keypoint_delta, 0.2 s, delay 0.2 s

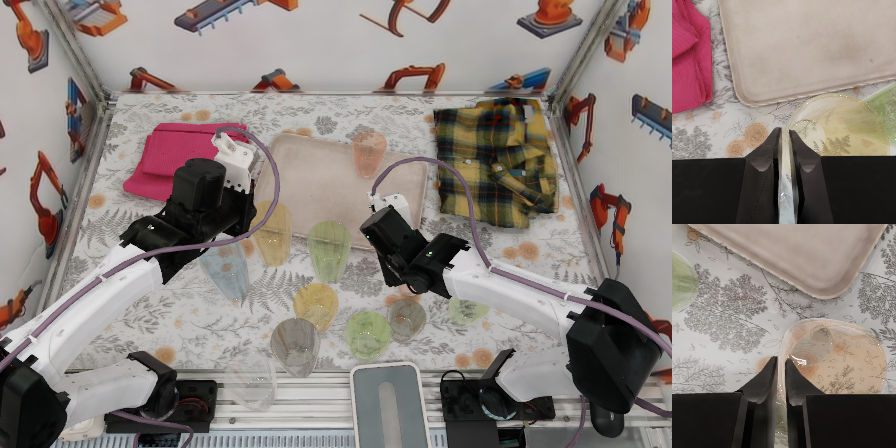R 120 871 401, -9 81 58, 95 -10 29, 5. L -149 770 468, 35 57 74, 92 -5 -39, 6. Camera 960, 1 87 49, 100 -1 0

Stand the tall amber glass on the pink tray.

R499452500504500502495501499 L500500500495500502505500498
